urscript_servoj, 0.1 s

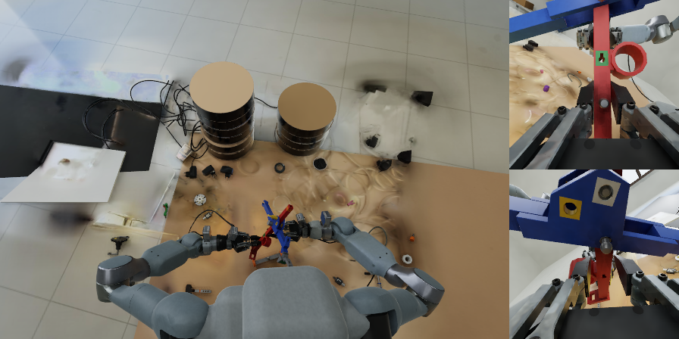R joints -53 41 -19 87 60 4 -64, 298 -19 330, 0 100 1, 87 1 -50, 31. L joints 26 -36 66 -84 -77 -27 55, 275 13 288, 1 -100 0, -87 -1 50, 18. Camera 66 52 1517, 40 -2 -92, -5 -100 0
servoj([-0.9183, 0.7114, -0.3372, 1.5207, 1.0489, 0.0738, -1.1117]) # right
rq_move(177) # right
servoj([0.4591, -0.6350, 1.1541, -1.4623, -1.3495, -0.4779, 0.9599]) # left
rq_move(210) # left

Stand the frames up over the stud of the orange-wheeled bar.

servoj([-0.9149, 0.7174, -0.3372, 1.5265, 1.0459, 0.0713, -1.1008]) # right
rq_move(255) # left
